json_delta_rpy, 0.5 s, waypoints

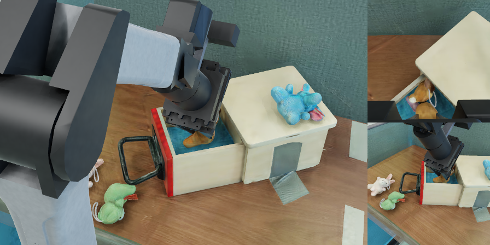R 374 -5 70, 62 -10 -78, -5 -100 8, 23. Camera -181 -201 652, 67 27 -69, 38 -93 0

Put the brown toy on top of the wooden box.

{"arm": {"position": {"x": -15.1, "y": 5.2, "z": 21.9}, "rotation": {"roll": -0.1, "pitch": 0.0, "yaw": 0.0}, "grip": 0.25}}
